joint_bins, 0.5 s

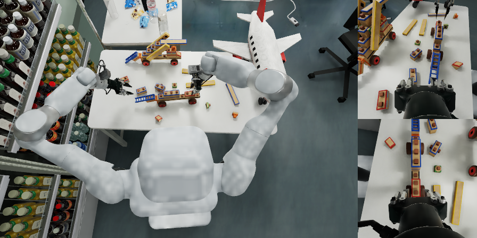R joints 60 61 -114 87 64 -19 -48, 513 -127 124, -1 25 -97, 100 3 0, 42. L joints -53 -37 110 -81 -64 6 52, 543 229 123, 12 -57 -81, -98 -22 1, 47. Camera -27 -25 1216, 32 -1 -95, -6 -100 -1

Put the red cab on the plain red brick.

128 128 128 128 128 128 128 117 143 119 119 165 131 125 142 136
